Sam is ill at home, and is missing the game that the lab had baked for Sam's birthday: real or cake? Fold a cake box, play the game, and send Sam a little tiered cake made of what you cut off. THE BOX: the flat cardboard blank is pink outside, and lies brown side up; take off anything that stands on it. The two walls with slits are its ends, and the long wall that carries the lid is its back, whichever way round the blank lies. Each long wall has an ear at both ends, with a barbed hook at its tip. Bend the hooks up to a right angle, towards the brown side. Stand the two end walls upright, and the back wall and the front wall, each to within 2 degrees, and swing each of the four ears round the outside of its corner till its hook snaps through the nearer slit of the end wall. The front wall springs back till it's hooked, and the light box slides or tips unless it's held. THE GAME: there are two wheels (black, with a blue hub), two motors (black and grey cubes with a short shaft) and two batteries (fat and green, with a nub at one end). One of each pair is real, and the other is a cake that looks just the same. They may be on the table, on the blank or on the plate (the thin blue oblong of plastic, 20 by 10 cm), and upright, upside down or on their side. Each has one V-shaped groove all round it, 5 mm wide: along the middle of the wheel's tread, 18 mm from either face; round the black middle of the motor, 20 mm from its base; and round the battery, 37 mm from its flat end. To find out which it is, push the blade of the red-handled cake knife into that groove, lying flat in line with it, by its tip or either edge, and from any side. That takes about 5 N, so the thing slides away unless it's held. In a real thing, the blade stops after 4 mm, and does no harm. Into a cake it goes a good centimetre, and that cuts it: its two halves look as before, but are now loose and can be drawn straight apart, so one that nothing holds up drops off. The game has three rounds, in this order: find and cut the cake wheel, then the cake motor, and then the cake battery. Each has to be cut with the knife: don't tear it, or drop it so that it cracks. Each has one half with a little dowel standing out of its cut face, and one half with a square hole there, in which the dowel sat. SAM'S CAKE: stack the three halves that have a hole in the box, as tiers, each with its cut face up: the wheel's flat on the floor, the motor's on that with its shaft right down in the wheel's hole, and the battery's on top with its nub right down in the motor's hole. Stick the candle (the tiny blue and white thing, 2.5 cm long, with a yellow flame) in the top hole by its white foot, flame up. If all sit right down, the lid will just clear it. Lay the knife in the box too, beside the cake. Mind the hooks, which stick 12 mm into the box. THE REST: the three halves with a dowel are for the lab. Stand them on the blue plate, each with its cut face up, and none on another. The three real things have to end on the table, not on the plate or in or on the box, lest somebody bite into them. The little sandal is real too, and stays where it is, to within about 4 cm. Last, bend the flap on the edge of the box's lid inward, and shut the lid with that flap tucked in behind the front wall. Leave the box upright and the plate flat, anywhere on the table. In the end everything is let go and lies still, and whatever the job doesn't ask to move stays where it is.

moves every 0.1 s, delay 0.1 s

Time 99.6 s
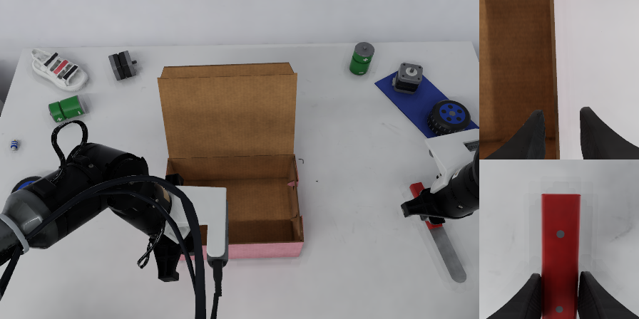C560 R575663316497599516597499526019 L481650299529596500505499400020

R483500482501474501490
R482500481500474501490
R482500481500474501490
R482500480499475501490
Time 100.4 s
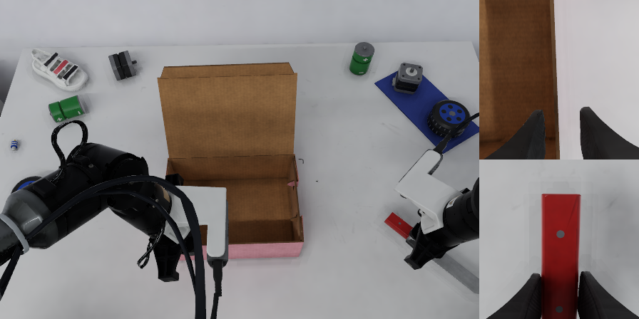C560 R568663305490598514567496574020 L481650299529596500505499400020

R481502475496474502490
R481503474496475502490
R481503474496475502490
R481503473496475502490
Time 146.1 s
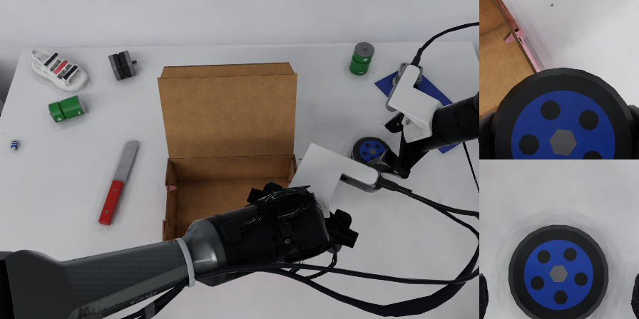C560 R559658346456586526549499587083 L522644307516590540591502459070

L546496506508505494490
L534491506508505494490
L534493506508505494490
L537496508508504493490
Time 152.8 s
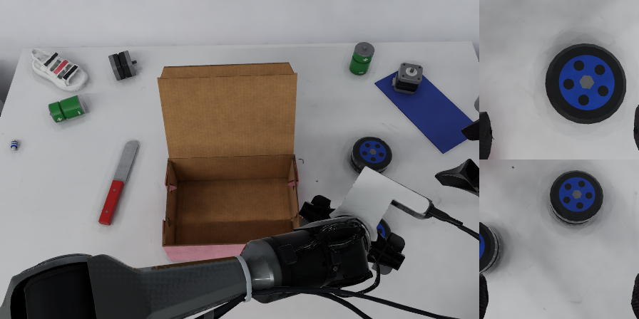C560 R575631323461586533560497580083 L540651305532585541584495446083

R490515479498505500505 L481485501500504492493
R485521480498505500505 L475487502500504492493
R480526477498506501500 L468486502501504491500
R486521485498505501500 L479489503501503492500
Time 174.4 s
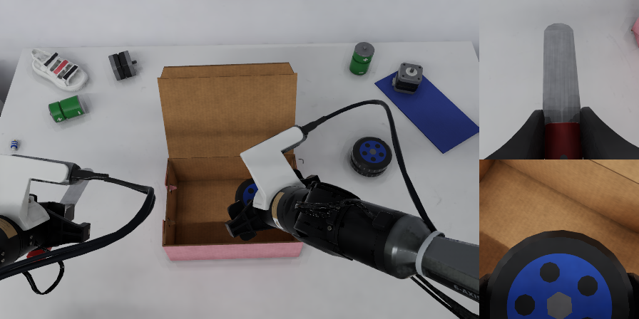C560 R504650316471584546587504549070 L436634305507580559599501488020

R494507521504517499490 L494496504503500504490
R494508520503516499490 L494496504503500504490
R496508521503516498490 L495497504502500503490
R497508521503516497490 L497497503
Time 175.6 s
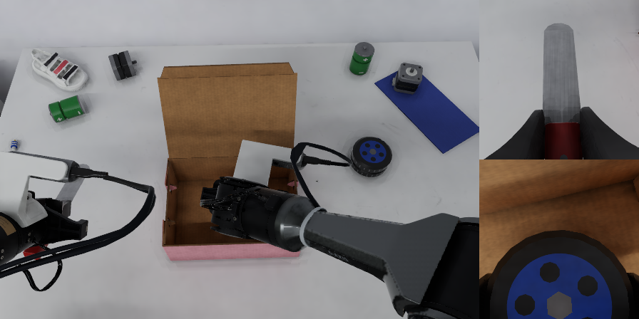C560 R502664321507590542598502479070 L435633306505579561599504488020

R501502517508494497490
R501500517509493497490
R502499517509492496490
R502498517509492496490
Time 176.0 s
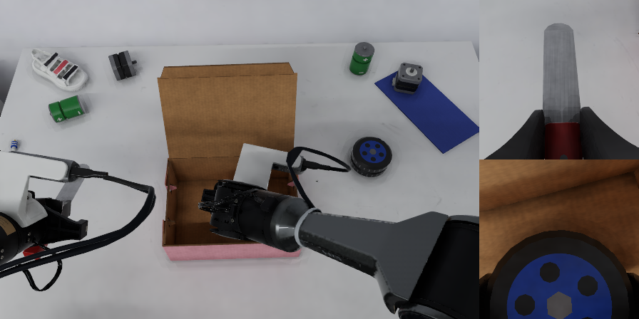C560 R503666321508590542597502477070 L435633306505579561599504488020

R502498517508492496490
R502500517508492496490
R503501517508491496490
R503502516508492496490
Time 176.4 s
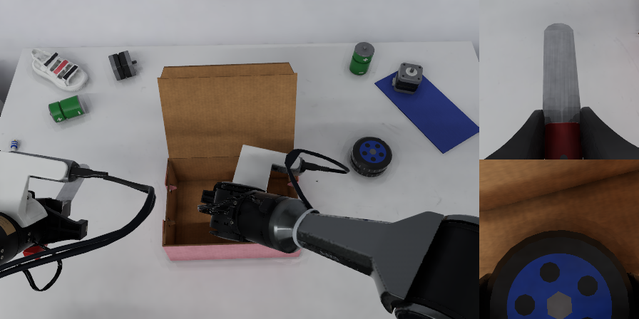C560 R502667321508590542597503477070 L435633306505579561599504488020

R503502516508492496490
R503500517508492496490
R503499516508491495490
R503499515507491495490
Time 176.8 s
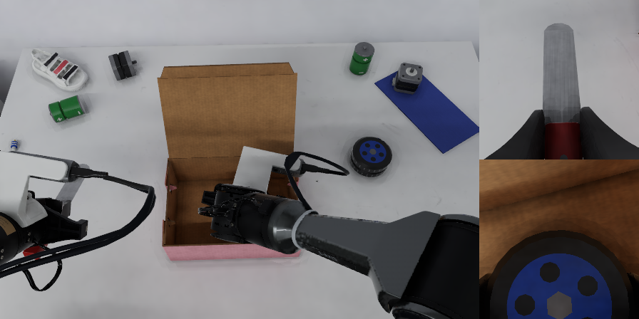C560 R502668322508590543597503477070 L435633306505579561599504488020

R503499515507492495490
R503499515507492495490
R503499515507491496490
R503499514507492496490
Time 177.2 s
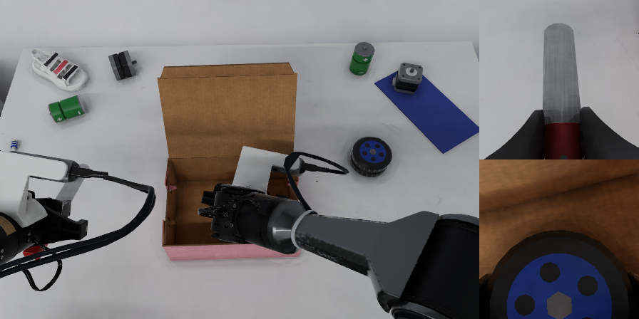C560 R502668322508590544598503478070 L435633306505579561599504488020

R503498512506494496490
R503498510504496497490
R503498507503498498490
R502497505
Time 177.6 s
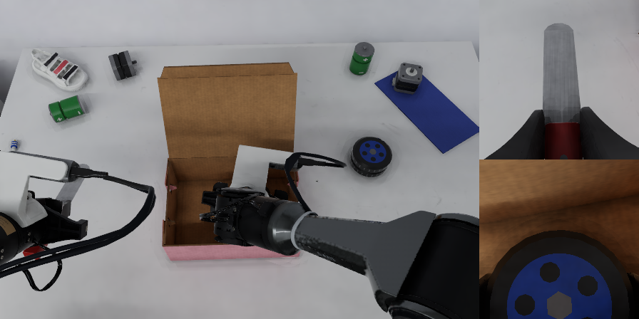C560 R502669325506588548599502484070 L435633306505579561599504488020

R502498503
R501498501
R500498500
R500498500
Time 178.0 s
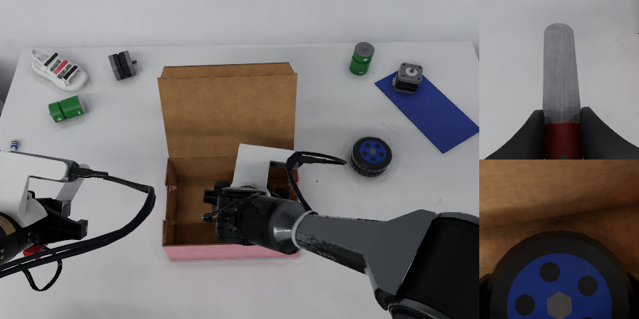C560 R503669325507587549599501485070 L435633306505579561599504488020

R500498500
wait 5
R500499500500500500515
R500498500500500500515
R500499500500500500512
hold
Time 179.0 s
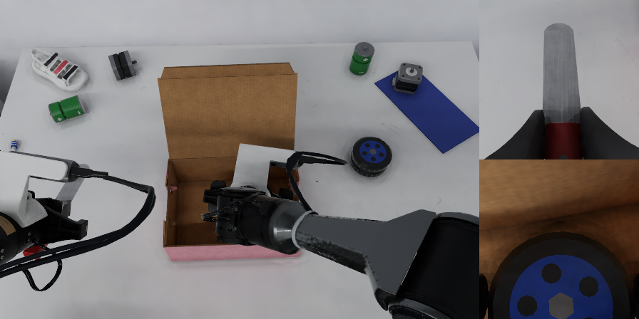C560 R503669325507587549599501485083 L435633306505579561599504488020

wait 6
R500489497
R499479494
R498471491
R496469488
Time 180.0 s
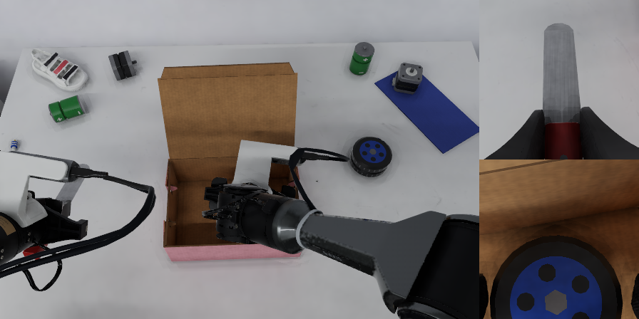C560 R504665325508587549599500484083 L435633306505579561599504488020

R499467489
R501465491
R509456496
R517447500500500500500
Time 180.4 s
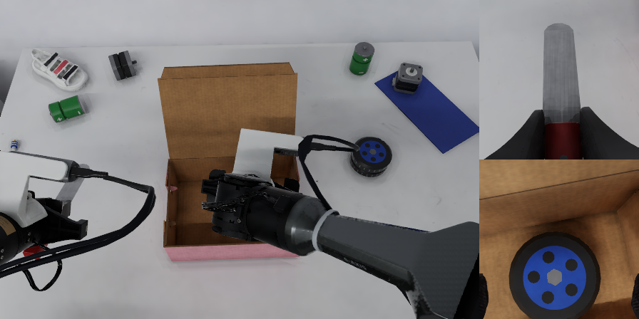C560 R504652323507587549599501484083 L435633306505579561599504488020

R527446508
R534448515
R540456523500501499496
R543463528
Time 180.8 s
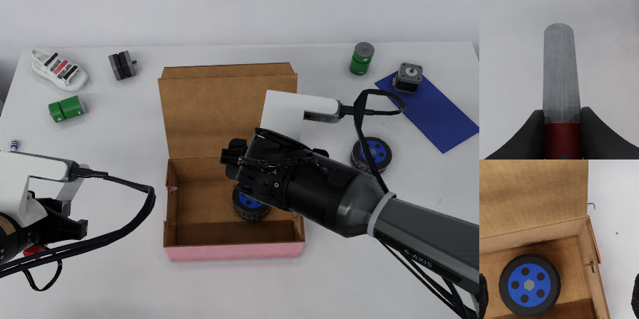C560 R513634326508586550598501483083 L435633306505579561599504488020

R539474529500500500495
R533482528
R528487528
R516493520
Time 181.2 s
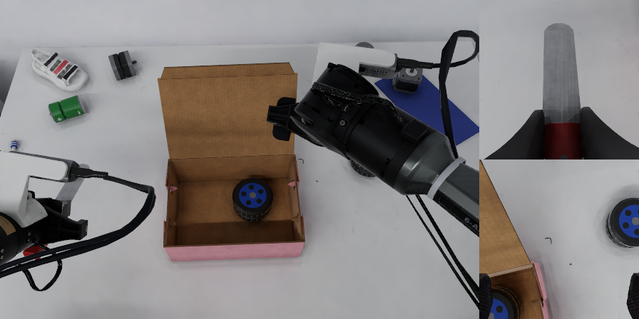C560 R528624334511587548598499480078 L435633306505579561599504488020

R516495522502498501500
R518496526
R523495532502498501500
R513496526503498502500
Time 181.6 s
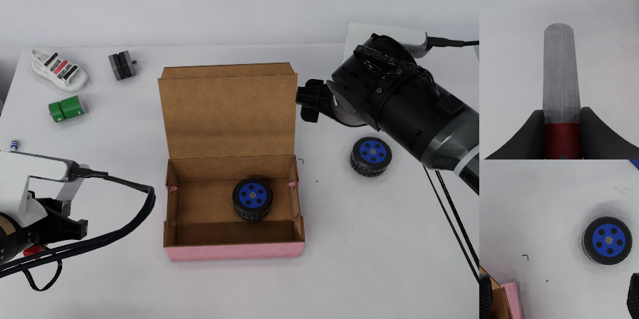C560 R538622339512588547598497479078 L435633306505579561599504488020

R512500528503497502494
R514505532503497502494
R520505538503498502500
R512505531503498502500
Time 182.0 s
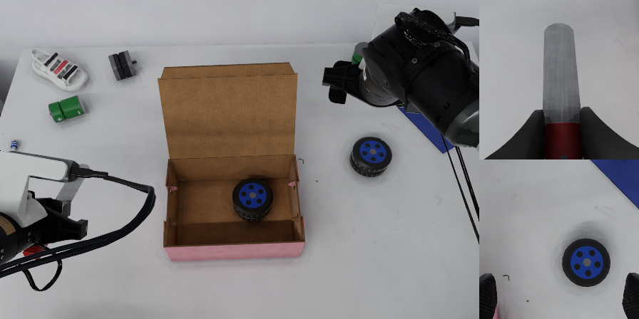C560 R547621346513588547598497478073 L435633306505579561599504488020

R511506532503498503500
R514508535504497503500
R519510540504497503500
R511508533504498503500
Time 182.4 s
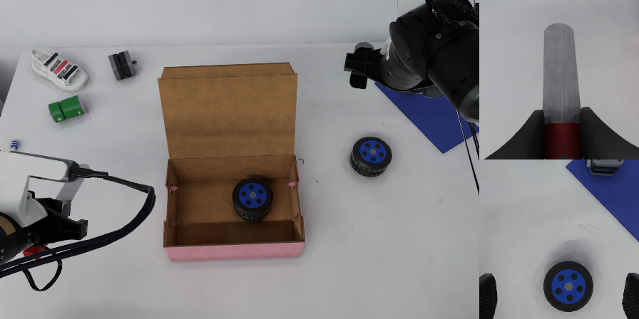C560 R555623353513588546597497478072 L435633306505579561599504488020

R510509533505498503494
R512511536505498503494
R518513541505498503500
R511509533505498503500
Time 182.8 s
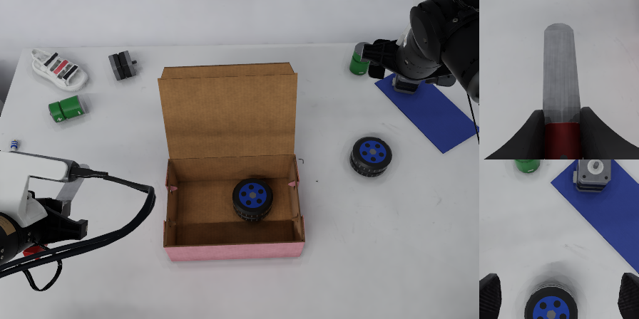C560 R562627360514588545597496478067 L435633306505579561599504488020

R510511533506498503500
R511513536506498503500
R515516541507498503500
R517520541507499503500
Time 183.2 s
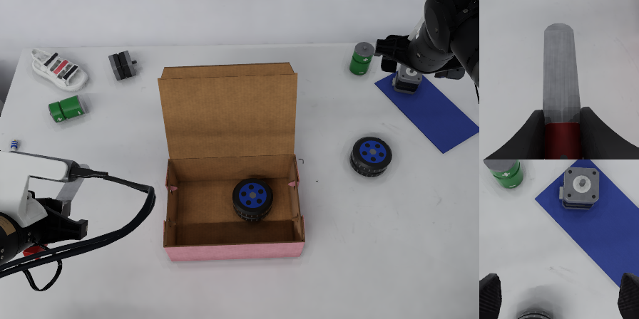C560 R569632368514589544597496478067 L435633306505579561599504488020

R516522541507499503500
R514521540507499503500
R506512532507499504500
R503510529508499504500
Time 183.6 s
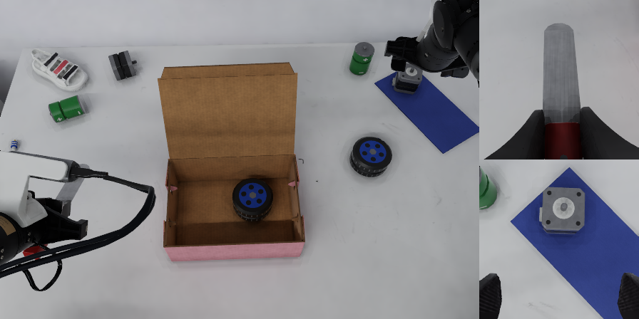C560 R577642376515589543597495477067 L435633306505579561599504488020

R501508528508499504500
R501508528509499503500
R501507525508499503500
R499502523508499503500
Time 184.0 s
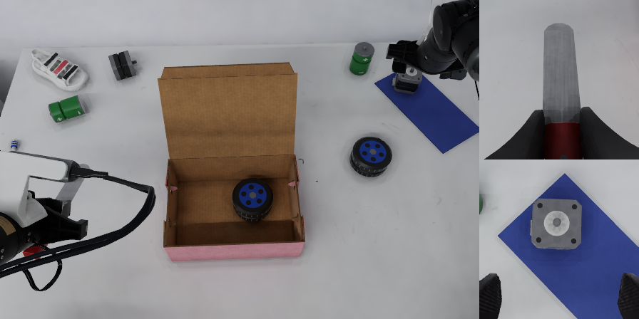C560 R579649380514589543597496477067 L435633306505579561599504488020

R498499521509499503500
R497497520509499503500
R497497520509499503500
R497498519508499503500
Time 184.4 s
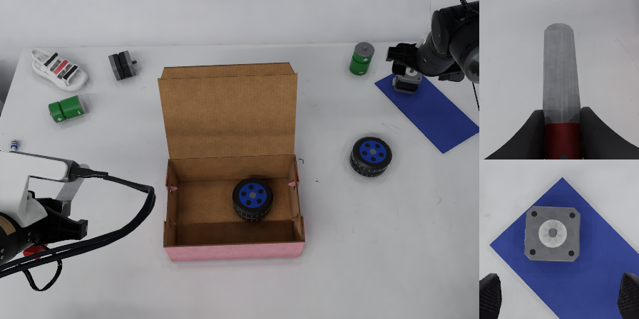C560 R581652382514589543597496477067 L435633306505579561599504488020

R497497519508499503500
R497496519509499503500
R496493518509499504500
R495491517509499504500
